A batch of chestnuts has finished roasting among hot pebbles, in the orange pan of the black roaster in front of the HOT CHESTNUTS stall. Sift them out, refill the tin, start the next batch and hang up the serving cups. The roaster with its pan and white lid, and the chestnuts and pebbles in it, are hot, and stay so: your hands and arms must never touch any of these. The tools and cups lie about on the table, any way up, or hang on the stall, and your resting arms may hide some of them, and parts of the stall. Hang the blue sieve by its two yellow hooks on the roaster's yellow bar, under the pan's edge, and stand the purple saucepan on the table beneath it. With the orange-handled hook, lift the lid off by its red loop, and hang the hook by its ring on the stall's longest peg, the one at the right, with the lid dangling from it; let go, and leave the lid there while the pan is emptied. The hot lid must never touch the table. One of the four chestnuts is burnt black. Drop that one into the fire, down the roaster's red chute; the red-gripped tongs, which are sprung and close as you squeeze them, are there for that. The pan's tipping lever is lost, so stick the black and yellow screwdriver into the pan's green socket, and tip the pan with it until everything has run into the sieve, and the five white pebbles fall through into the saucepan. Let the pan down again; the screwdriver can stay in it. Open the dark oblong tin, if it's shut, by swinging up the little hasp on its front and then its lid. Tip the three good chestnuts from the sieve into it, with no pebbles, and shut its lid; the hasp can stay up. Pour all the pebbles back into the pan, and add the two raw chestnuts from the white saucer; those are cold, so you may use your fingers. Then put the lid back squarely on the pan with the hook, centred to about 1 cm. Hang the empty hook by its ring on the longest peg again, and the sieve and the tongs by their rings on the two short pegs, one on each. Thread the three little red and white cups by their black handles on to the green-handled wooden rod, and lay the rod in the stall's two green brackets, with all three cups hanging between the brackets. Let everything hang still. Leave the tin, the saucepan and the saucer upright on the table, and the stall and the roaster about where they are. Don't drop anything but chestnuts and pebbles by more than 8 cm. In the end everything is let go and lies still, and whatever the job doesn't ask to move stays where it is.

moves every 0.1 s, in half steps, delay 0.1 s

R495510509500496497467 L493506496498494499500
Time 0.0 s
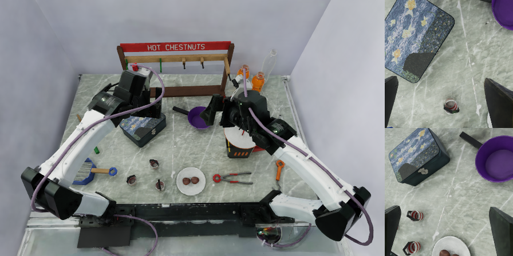C558 R520661367448548571584543532089 L463669379514571569599491489089

R490520518501490493467 L487512491497488497500
R481538534501482487477 L475520483494478498500
R473550546503474484500 L464522477494470495500
R469556557507468482500 L453520472495462493500
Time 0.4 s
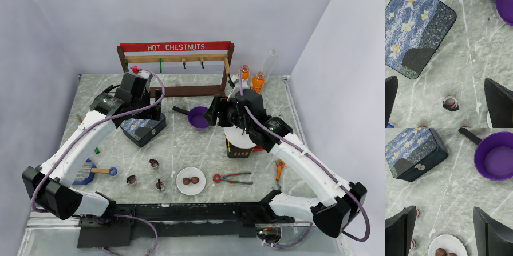C558 R519666369448553567585541534056 L462673377512573567599491493089

R464554559510462482500 L445520468495456493500
R465538552513464485500 L449516474497458495500
R462534552513462485500 L447518475497458495500
R461530557515462486500 L446524474495456496500
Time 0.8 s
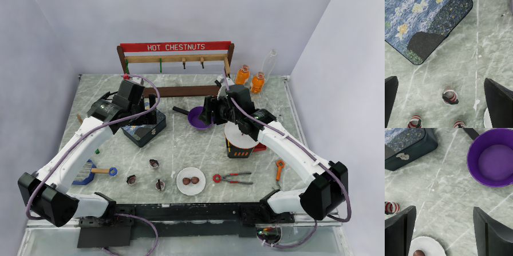C558 R515680376445561556583532546056 L456678372503576565599488510089

R463520558516464488500 L446524474495458496500
R462516565518464489500 L444524473495456496500
R459514565519462487500 L441524473495454496500
R460506564519464490500 L446522474495458496500
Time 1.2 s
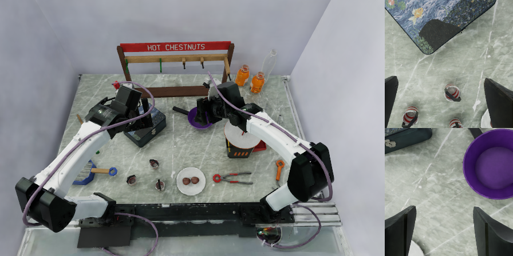C558 R511690382443567548578526557056 L450682368495578562596487525089

R461516566518464489500 L443524471494456498500
R462524565516462488500 L444526470493456496500
R465520562515464489500 L446524471494458498500
R466528560513462488500 L444526470494456498500
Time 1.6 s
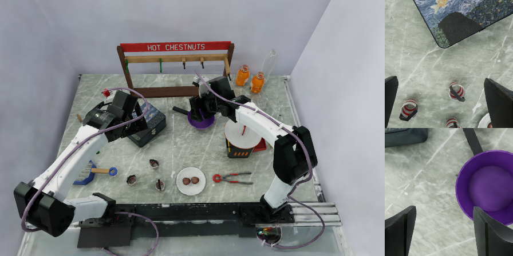C558 R506697390441570541570518569056 L444687364486581557589486543089

R467534559510462485500 L444528467494456498500
R471530554510464485500 L447526470493458499500
R471538554507464482500 L444528467493456499500
R474544549506462481500 L442528466493456499500
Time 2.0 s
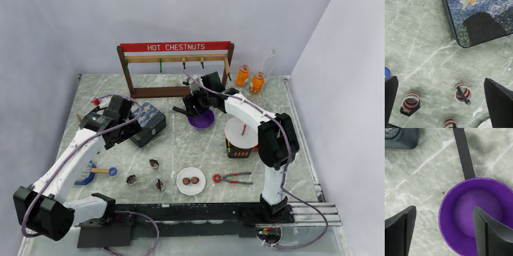C558 R502706399441574534559511580056 L438691360479584550580485558089

R476536546506466484500 L447526467493460499500
R479538540503466484500 L441530462492456501500
R481538534503468484500 L438534459490452499500
R485518527504476490500 L432542454487446499500
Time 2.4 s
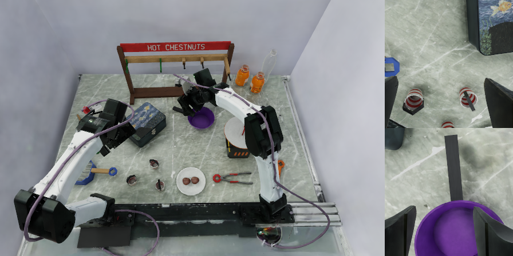C558 R498714406444579526548504588056 L431696356473587542567486573089

R494506510501482496500 L427544450487444499500
R498496496498490499500 L430542450489444498500
R496484499502492501500 L431542448489444498500
R495482503502494504500 L434540448487444497500
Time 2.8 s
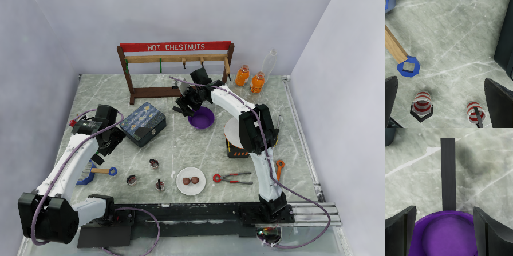C558 R498718408446581522542503591056 L422704349466590528546490588089

R495482503502494504500 L441538452487448497500
R495484503 L458528460489462498500
R499492502 L466526463489468498500
L471524467489472498500
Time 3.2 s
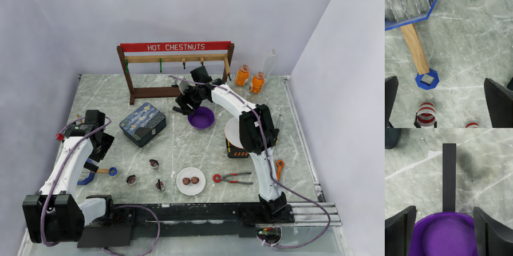C558 R497715408444580522539502592056 L413709343463591515522493597089

L471526467489472498500
L475526468490474496500
L484520476491482498500
L486516480493484496500
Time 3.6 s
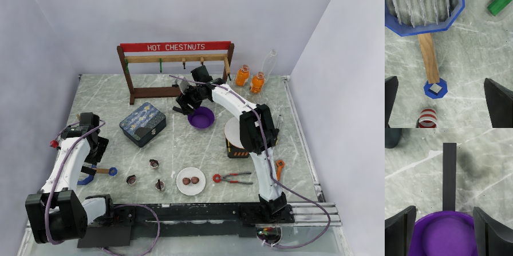C558 R497716408444580521539503592056 L409712340462592508512496599089

L488514484494486498500
L486514483494484498500
L487516481493484499500
L486516483494484498500
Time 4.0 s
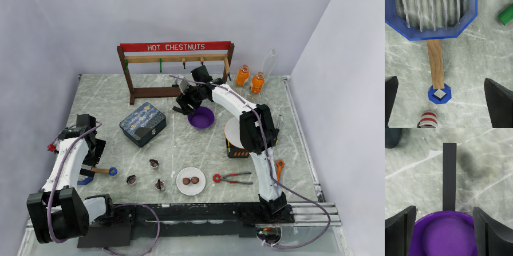C558 R497716408444580521539503592056 L408713338463593504506497600089

L489512485494488498500
L492510488494492498500
L498506493496496499500
L499506492
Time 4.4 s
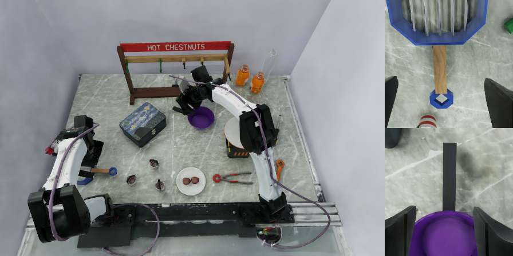C558 R497716408444580521539503592056 L406715337463593502501499600089

L499504492
L499504492
L499504492
L499504492
L498502493
L498500496
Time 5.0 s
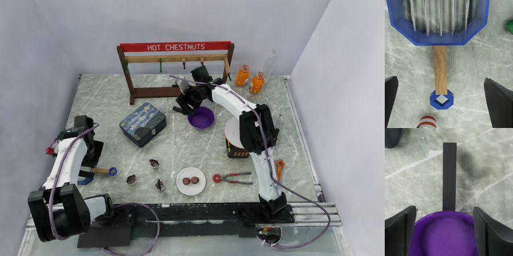C558 R497716408444580521539503592056 L406715336463593501500499600089

hold
hold
hold
R495514506501502498490
R489528509501502498490
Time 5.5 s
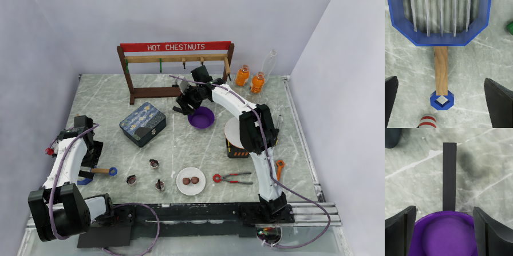C558 R497716408444580521539503592055 L406715336463593501500499600089

R483548514501502498492
R477560520
R474560520
R471552518
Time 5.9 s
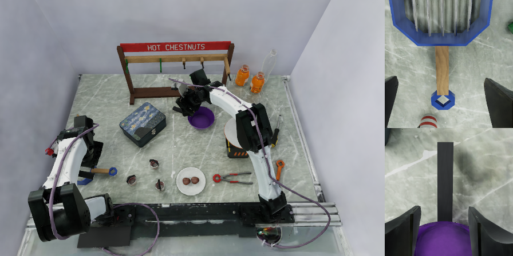C558 R496724410445581520539504592046 L406715336464593500500500600089

R474526515
R480506511
R486494509
R489490509
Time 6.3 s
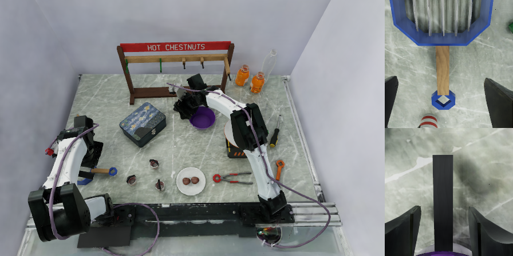C558 R494730411445581520539504592046 L406715336464593500500500600089

R491490508
R492490506
R490490505
R492492503503500500460
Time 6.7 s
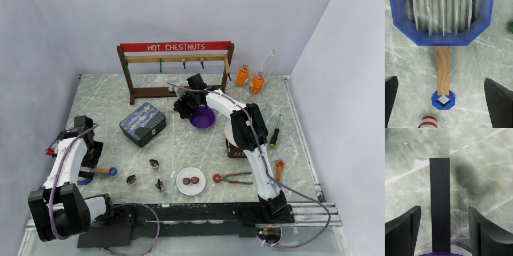C558 R494730411445581521540503592046 L406715336464593500500500600089

R494494500500500500460
R500498500500500500467
R504504498498500499485
R505506497498500499485
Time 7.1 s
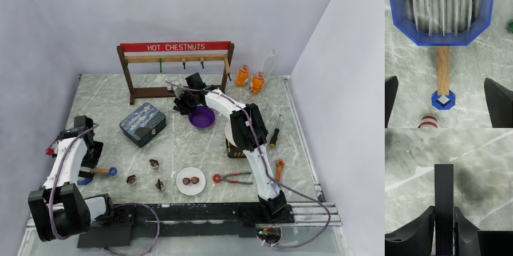C558 R492728412445580523540502592016 L406715336464593500500500600089

R504504498498500499485
R504490498
R505476497
R505454497
R504436498
R503442500
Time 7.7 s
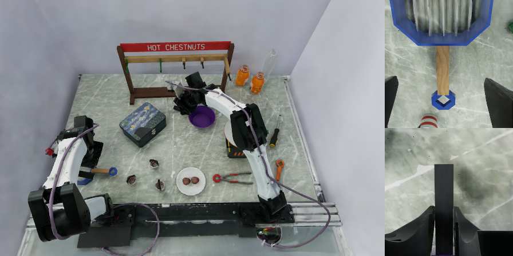C558 R493727412445581522540502592016 L406715336464593500500500600089

R504456498
R505472494
R507476492
R504474495
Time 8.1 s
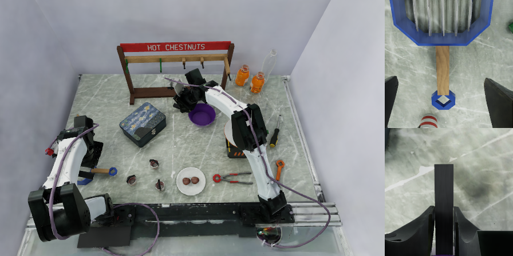C558 R492724412446581521540503592016 L406715336464593500500500600089

R503474500
R502472501
R499472504
R499472504
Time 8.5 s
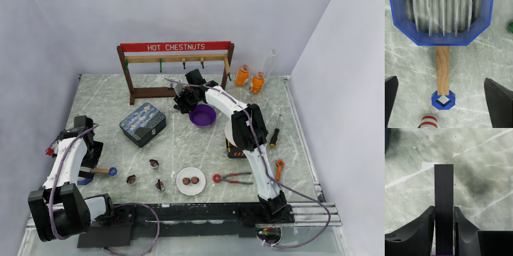C558 R493724411446582520540504592016 L406715336464593500500500600089

R498474506506500502490
R498482506
R499494504
R500506500
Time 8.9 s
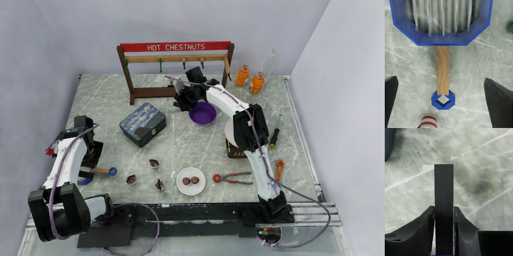C558 R493720412445581522540502592016 L406715336464593500500500600089

R501510498
R501510498
R501510498
R501510498
R501510498
R501508498
R501508498
R501508498
R502508483497496500490
R500508466497492500490
R503508436497484500490
R500494418500476503490
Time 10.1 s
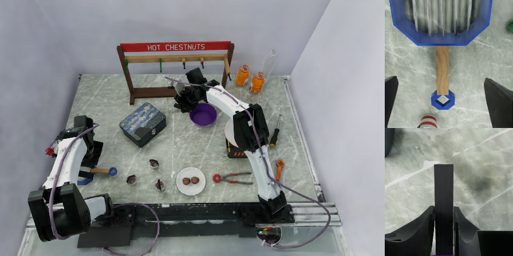C558 R494723409447582520540503592016 L406715336464593500500500600089

R489476409505470507490
R479466408508466512490
R477470414508466512490
R481482412506466511490
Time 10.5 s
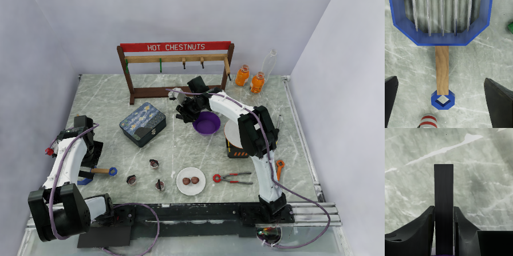C558 R496722393445583512528504596016 L406715336464593500500500600089

R485490410503466508490
R488494404502468507490
R488492402501466508490
R488490402502466510490
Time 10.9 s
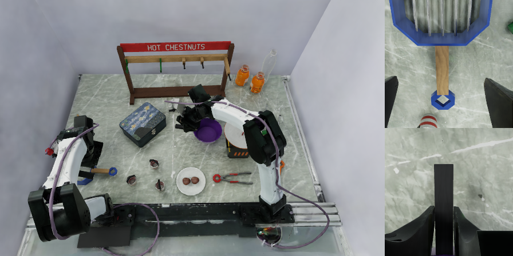C558 R497722381444583506517504598016 L406715336464593500500500600089

R487490417502470510490
R493498432501476508490
R496508446501478508490
R504522461499484507490
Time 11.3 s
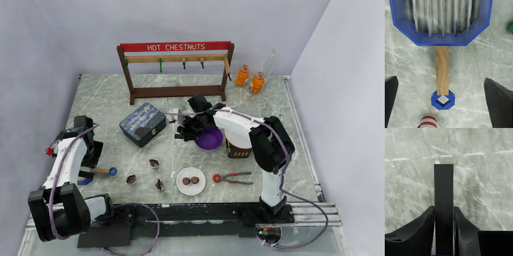C558 R497721370442582500506504600016 L406715336463593500500500600089

R509530471498488506490
R507528482500490506490
R508522491500492506490
R507518492500492506490
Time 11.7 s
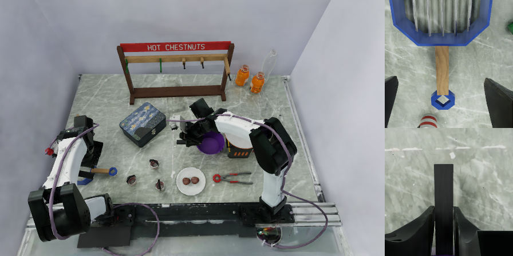C558 R500725366443582497501504600016 L406715336463593500500500600089

R504510495499494507490
R507510495499496507490
R509512492498496506490
R511512491498496506490
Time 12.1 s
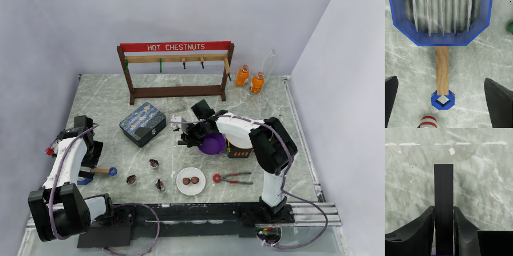C558 R501727366442582498501503600016 L406715336463593500500500600089

R512510492498496506490
R509506492498496506490
R504502493498494506490
R499500492499494507490
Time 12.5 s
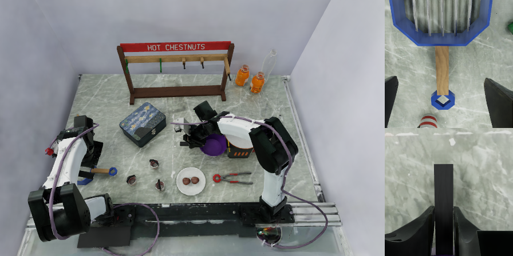C558 R503729366443582497501504600016 L406715336463593500500500600089

R498500490499494507490
R498500490498496506490
R498500490498496506490
R498498493
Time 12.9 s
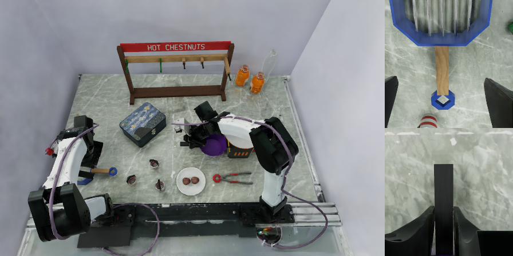C558 R503729366442581497500504600016 L406715336463593500500500600089

R500498494
hold
hold
hold
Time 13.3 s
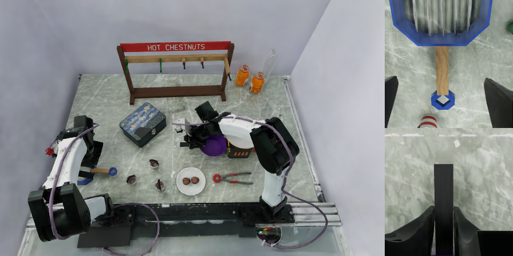C558 R503728365440580496498504600016 L406715336463593500500500600089

hold
L500516500500498500460
L498530499500498500460
L498552499499498502468
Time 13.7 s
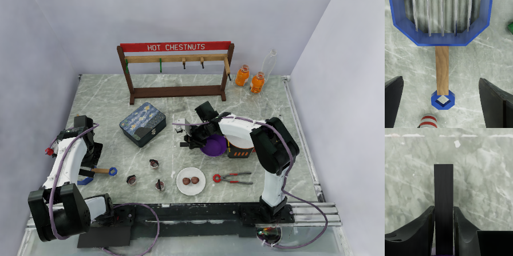C558 R503728365440580496498504600016 L406715336463593500500500600064

L497574495497498500495
L497582492
L497578497
L496554502
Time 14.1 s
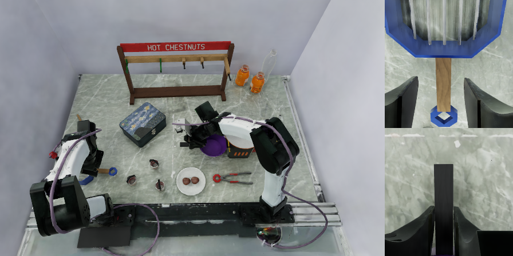C558 R503728365440580496498504600016 L406724335464593498499502600046

L497534503
L499518502
L501516496
L502516489
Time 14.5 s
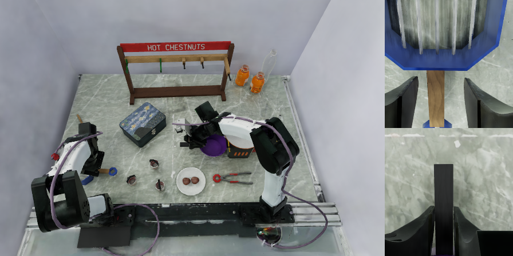C558 R503728365440580496498504600016 L405727337463593500498499600046

L503516487
L503514484
L504510490496500499460
L501504496498500499460
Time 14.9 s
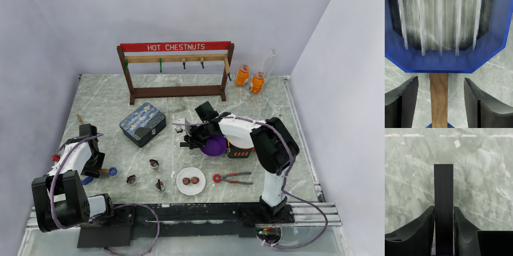C558 R503728365440580496498504600016 L405729336463593499499500600040

L501502498500500500467
L501500498500500500485
L501500498500500500485
L501500498500500500485
L501486498
L501470498
L500450500
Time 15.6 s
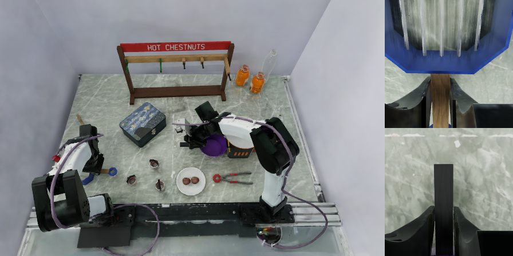C558 R503728365440580496498504600016 L405729336463593499499501600016

L500432503
L498436509
L498452509
L500472500
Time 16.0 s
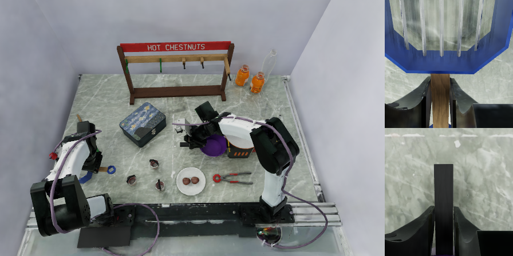C558 R503728365440580496498504600016 L405723336463593499499500600016

L500480500
L499480507
L499480510
L498480511
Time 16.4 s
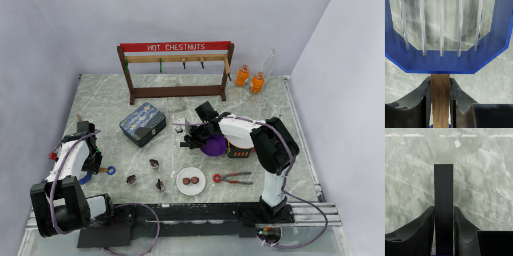C558 R503728365440580496498504600016 L405722335463593497499502600016

L498484509
L499492504
hold
hold
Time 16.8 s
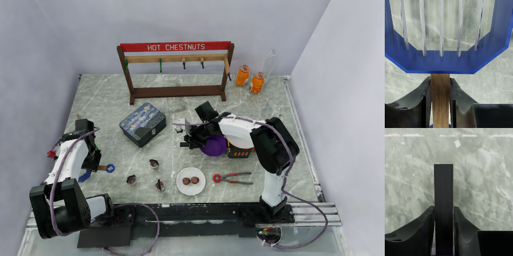C558 R503728365440580496498504600016 L405720336463593499499500600016

hold
hold
R499500502500500500525 L505496510498506499490
R499500502500500500525 L510490519498512499490
R507484501500500500523 L518480534496524499490
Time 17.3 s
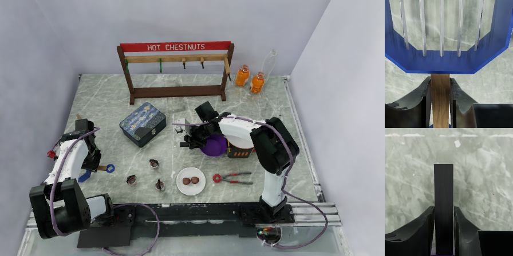C558 R503728365440580496498504600027 L405720336463593500499500600016

R514466502 L527474545494534498490
R524440503 L539470553491546498490
R531414504 L545466555490552496490
R532396512502502501540 L552468553488558495490
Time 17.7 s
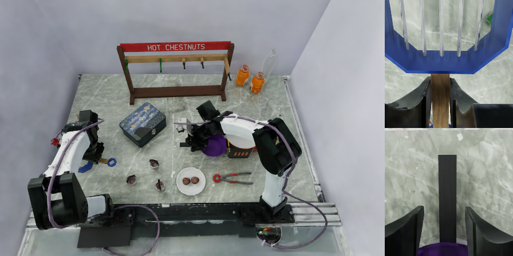C558 R506726364441581495499505600040 L408715344463593505514501599016

R532390515500502503540 L556470549487560494490
R536406529493510508536 L560474541487560494490
R542424537488516508510 L561476537488560492490
R547440538482524511506 L560478531490560494490
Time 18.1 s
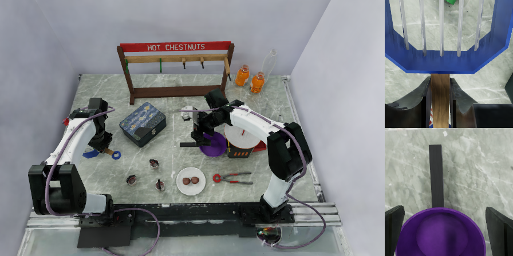C558 R510711369439579500504503600084 L415709354465593512541504591016

R546444535480526511500 L560478528491562495490
R551446526474532515500 L558482524491560495490
R558442524471536515500 L557484523492558493490
R542454513477528512500 L541494514494542495490
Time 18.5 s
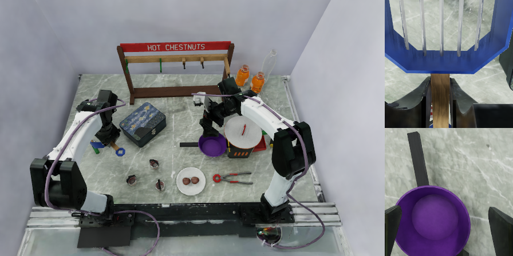C558 R519704377435576503518511598087 L422704359470594518564506576016

R542446510477530512500 L535496512494536495490
R542436510478532513500 L533498510494532495490
R535438509481528513500 L532498512497528495490
R547428517481532513500 L539496516497534495490
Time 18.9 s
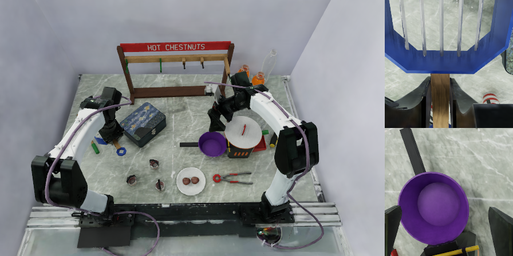C558 R526699380433574506533522592087 L425703361473594520576508565016

R551426515478534513500 L544494517497538495490
R539436510480530511500 L541494517498536493490
R547438504477534512500 L548492521497542495490
R551444497471536512500 L554492523497548495490
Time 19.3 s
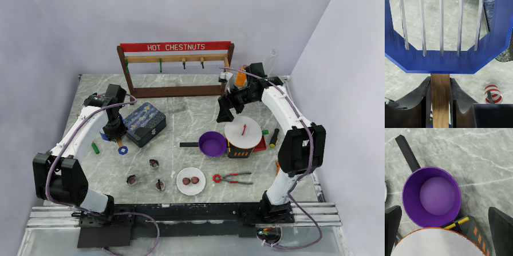C558 R534690385432572513547530583087 L429701363477595523584508553016

R559442490466540515500 L566490528497558495490
R563440489464544517500 L572490531497562495490
R560446480463544518500 L574492528495564496490
R553450472462544520500 L577494527493564496490
